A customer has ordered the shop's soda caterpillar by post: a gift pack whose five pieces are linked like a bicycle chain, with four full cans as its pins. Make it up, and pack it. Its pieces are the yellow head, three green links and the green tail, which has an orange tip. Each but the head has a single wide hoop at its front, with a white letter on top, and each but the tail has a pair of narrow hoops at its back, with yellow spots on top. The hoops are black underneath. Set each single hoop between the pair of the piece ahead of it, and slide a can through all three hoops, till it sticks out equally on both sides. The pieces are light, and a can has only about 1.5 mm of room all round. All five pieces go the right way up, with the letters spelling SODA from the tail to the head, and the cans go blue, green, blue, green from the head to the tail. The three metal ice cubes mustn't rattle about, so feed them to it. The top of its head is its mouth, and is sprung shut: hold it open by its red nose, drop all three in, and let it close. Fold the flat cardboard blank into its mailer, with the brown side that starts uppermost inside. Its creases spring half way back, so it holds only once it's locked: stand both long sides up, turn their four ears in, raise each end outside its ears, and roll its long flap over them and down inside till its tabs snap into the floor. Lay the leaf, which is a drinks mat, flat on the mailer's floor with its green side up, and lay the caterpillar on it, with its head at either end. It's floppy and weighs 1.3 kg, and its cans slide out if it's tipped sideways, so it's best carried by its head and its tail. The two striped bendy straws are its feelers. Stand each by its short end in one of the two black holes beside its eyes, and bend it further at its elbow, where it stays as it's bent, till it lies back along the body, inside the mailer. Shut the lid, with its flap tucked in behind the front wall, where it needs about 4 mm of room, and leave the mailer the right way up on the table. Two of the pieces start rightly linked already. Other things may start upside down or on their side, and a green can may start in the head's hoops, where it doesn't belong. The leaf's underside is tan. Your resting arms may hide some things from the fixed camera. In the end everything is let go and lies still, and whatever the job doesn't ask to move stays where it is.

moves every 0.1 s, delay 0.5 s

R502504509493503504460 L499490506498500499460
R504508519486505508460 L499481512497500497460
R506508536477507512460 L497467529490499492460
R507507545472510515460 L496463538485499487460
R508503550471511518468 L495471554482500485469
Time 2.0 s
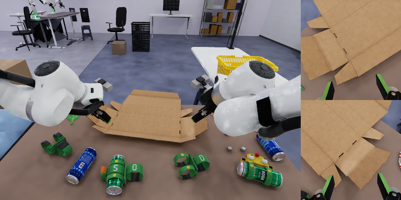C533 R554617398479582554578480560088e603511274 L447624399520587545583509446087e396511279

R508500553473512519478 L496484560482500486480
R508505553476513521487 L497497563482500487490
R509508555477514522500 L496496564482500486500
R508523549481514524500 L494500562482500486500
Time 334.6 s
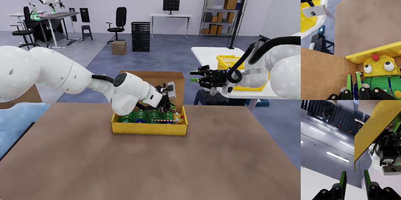C533 R552592449400500504496547412040e603542340 L530628432567564538507545411012e407548347

L454489458484476501500
L457490459481479499500
L474493474487488499500
L474492473485487499500
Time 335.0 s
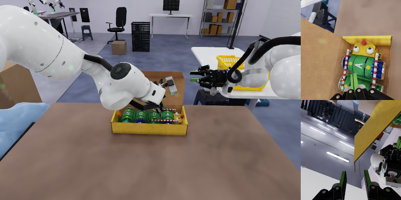C533 R552592449400500504496547412040e603542340 L515620416543575549533538413000e415522318

L473493472482484498500
L469488468481485499500
L485490482491493499500
L496499496
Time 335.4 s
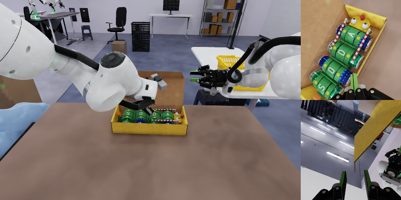C533 R552592449400500504496547412040e603542340 L498616401528586542560519422000e410514296

L502502502
hold
L500497501
hold
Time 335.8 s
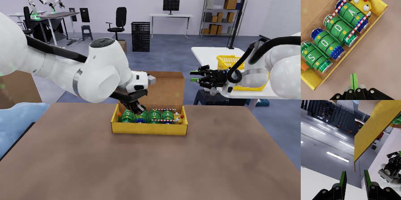C533 R552592449400500504496547412040e603542340 L487613390522594526575501433000e407512285

hold
hold
hold
L495503507498495501540
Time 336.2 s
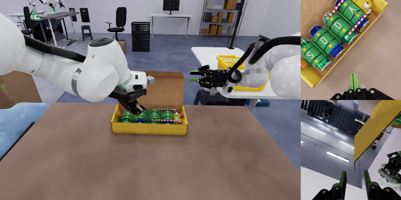C533 R552592449400500504496547412040e603542340 L487614390523594526575500434000e406512284

L491508514495489501540
L484516528491480503540
L481521535489474503540
L478523539490472505537
L479522538491472505527
L482518532493475506517
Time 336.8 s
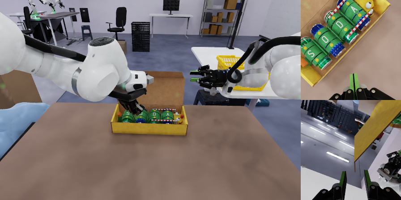C533 R552592449400500504496547412040e603542340 L486614391521595525578499438008e407512286

L485514528494479505507
L493506514497489503500
L499501504
L502498498
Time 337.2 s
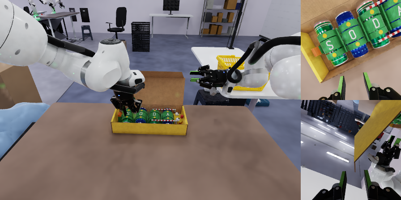C533 R552592449400500504496547412040e603542340 L477623405509598516596496472047e409515301

hold
hold
hold
hold
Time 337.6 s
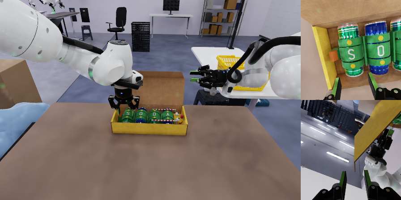C533 R552592449400500504496547412040e603542340 L472629414500599510600500495060e411519314

L499507500
L499515500
L500520501500501500500
L500520501
L500509501
L500508501
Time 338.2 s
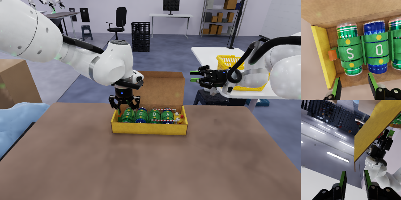C533 R552592449400500504496547412040e603542340 L472629413500599510600500495060e411519313

L501508501
L501509501
L501508501
L500506501
